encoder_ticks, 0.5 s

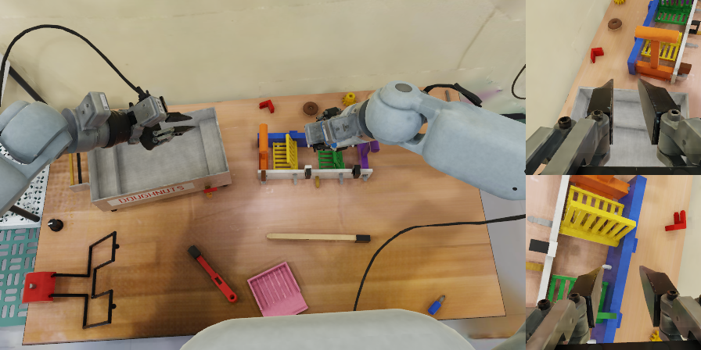R joints 19 38 -66 102 13 -28 -43, 536 -119 134, 36 31 -88, 88 20 43, 33. L joints -17 -19 61 -100 -53 14 38, 527 155 235, 37 -71 -60, -93 -33 -17, 20. Camera 101 26 965, 38 -2 -92, -6 -100 0
2262,2482,1296,3206,2195,1729,1557,33,1851,1835,2743,908,1446,2203,2480,20

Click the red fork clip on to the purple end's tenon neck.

2096,2480,1424,3178,2535,1585,1910,34,1851,1835,2743,908,1446,2203,2480,22
